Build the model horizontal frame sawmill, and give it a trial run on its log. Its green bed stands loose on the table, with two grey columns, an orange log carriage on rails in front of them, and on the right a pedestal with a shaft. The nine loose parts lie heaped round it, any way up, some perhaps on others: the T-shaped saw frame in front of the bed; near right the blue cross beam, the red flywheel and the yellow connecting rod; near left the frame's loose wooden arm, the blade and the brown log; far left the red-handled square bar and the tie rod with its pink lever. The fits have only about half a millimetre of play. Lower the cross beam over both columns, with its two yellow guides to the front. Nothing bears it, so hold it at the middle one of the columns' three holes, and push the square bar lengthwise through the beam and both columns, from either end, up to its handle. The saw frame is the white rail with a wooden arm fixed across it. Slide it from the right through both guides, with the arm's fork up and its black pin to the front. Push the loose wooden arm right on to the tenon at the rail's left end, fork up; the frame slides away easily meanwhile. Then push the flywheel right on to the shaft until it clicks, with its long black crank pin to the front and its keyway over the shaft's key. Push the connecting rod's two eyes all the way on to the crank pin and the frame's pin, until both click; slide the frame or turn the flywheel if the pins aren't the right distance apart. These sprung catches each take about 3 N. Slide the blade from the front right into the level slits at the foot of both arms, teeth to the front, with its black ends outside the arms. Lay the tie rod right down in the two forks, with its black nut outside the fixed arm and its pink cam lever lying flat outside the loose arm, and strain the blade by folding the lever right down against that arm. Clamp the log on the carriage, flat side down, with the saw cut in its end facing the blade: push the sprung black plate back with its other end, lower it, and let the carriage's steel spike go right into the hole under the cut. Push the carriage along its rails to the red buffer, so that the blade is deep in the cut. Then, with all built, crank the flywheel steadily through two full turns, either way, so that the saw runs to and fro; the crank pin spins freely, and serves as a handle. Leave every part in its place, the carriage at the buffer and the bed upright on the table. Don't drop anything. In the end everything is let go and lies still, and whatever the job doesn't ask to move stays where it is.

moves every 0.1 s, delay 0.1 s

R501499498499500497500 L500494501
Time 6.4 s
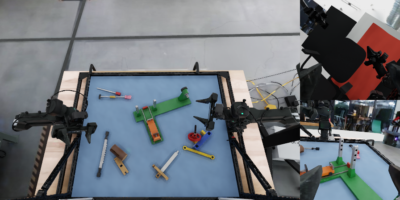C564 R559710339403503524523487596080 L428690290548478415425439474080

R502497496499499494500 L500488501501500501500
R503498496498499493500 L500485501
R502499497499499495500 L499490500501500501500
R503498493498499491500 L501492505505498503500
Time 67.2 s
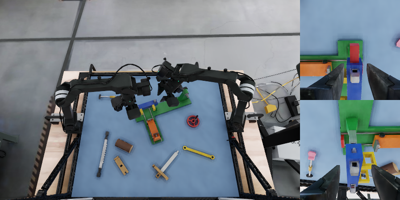C564 R515721358453586482533499406037 L478717345500600500468500595026

hold
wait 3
R507493490503497501500
R514487481505496501500
R518484474506494501500
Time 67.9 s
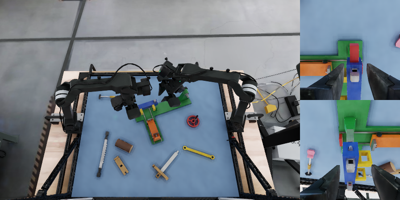C564 R518718354452586483537502407037 L478717345500600500468500595026

R520485474506494501500
R520484473506494502500
R512490484504497501500
R512490484504497501500
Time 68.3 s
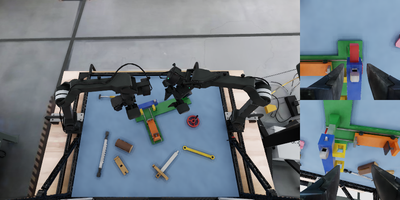C564 R525713345452586486543509410037 L478717345500600500468500595026

R517487479505496501500
R520484473506494501500
R512490484504496501500
R510494482506495501500
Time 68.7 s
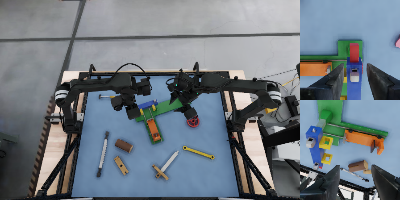C564 R531707337451587489549517415037 L478717345500600500468500595026

R512494474509493501500
R509494478508494501500
R503502481510493502500
R500510477513490502500
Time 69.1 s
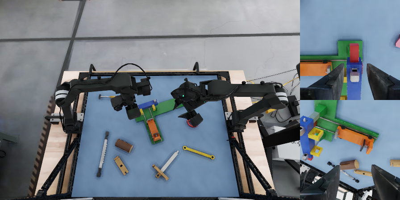C564 R535706328450587494556527422037 L478717345500600500468500595026

R498513471516488501500
R497513472517488501500
R497513473517488502500
R497513473517488502500
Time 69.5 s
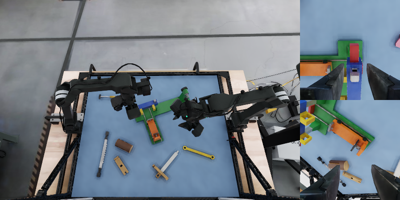C564 R534711318449586504567542439037 L478717345500600500468500595026

R497513472516488502500
R496513472516488502500
R496513472517488502500
R497513472517488501500
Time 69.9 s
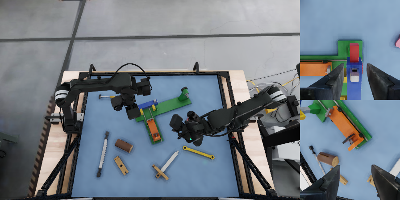C564 R533716307445582513574556463037 L478717345500600500468500595026

R497513472517488501500
R497513472516488502500
R496512473516488502500
R497512474515489502500
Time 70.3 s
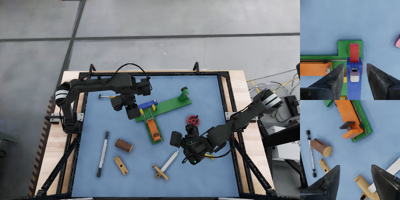C564 R532722295439576522577564493037 L478717345500600500468500595026

R497512473515489502500
R496513472516489502500
R496512472517488502500
R497512472517488502500
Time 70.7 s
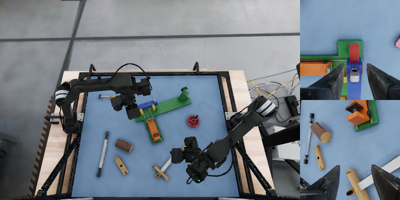C564 R530727284433569528574564520037 L478717345500600500468500595026

R497512471516488501500
R496512471516488501500
R496512471516488501500
R496512472516488502500
